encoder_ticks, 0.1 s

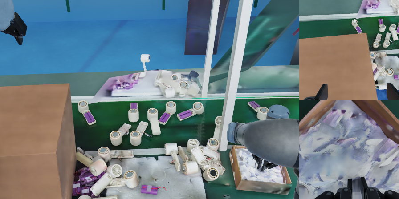R joints -102 -111 -110 -50 90 38, 508 -535 62, 0 0 -100, -77 -64 0, 17. L joints 71 -101 46 -61 -82 -16, 382 342 733, 46 -1 -89, -2 -100 0, 88. Camera -400 -29 1120, 80 -2 -60, -2 -100 0
885,790,799,1482,3072,2481,17,2857,893,2572,1357,1119,1863,88

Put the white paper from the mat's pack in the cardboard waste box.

885,788,798,1485,3072,2482,0,2857,893,2572,1357,1119,1863,88
